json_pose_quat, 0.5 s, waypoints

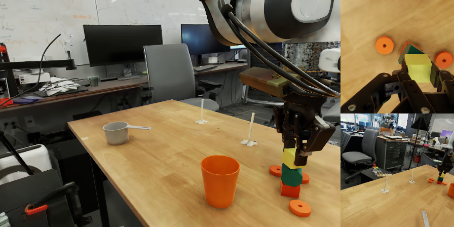R 607 -154 89, 0 1 -100, 45 89 1, 34. Camera 194 -352 313, 50 81 -30, 84 -54 -5
{"arm": {"position": [0.607, -0.154, 0.089], "rotation": [0.003, -0.232, -0.973, -0.004], "gripper": 0.034}}

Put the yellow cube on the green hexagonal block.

{"arm": {"position": [0.608, -0.154, 0.085], "rotation": [0.000, -0.232, -0.973, -0.003], "gripper": 0.000}}
